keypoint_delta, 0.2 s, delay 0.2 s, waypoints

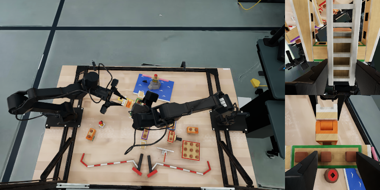R -23 793 310, -50 63 60, 39 -46 80, 45. L -104 815 343, 92 25 -31, 39 -45 80, 31. Camera 1034, 0 91 42, 100 0 0

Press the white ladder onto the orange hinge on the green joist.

R500500499518480537482521464 L503501498488514476513485525
